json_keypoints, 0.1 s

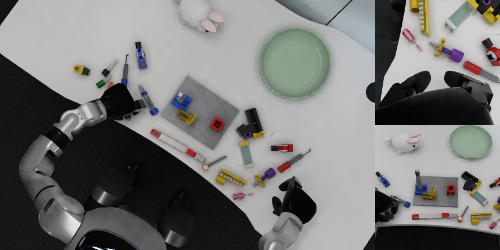R 288 -282 69, 1 34 -94, 100 -2 0, 20, tips -10 61 133, -10 90 131, -47 33 64. L 274 188 12, -12 -13 -98, 74 -67 0, 24, tips 5 66 124, 7 97 131, 44 39 55. Camera 242 -26 1392, 6 4 -100, 50 -87 0
{"right": {"points": [286.6, -322.6, 181.7, 267.8, -281.7, 68.7, 307.9, -282.4, 68.9], "thumb": [-9.7, 61.5, 132.8], "index": [-10.4, 90.2, 131.2], "middle": [-46.7, 32.7, 64.2]}, "left": {"points": [288.0, 203.5, 130.2, 290.0, 173.0, 12.1, 257.4, 202.2, 12.1], "thumb": [5.2, 65.7, 123.9], "index": [7.3, 96.6, 130.5], "middle": [44.0, 38.6, 54.9]}}

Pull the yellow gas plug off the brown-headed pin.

{"right": {"points": [286.6, -322.6, 181.7, 268.8, -281.8, 68.6, 307.2, -282.5, 68.9], "thumb": [-9.7, 60.9, 133.0], "index": [-10.6, 90.9, 131.4]}, "left": {"points": [287.2, 203.3, 124.2, 287.9, 173.4, 6.1, 256.8, 201.4, 6.3], "thumb": [5.0, 66.2, 123.7], "index": [7.1, 95.9, 130.3]}}
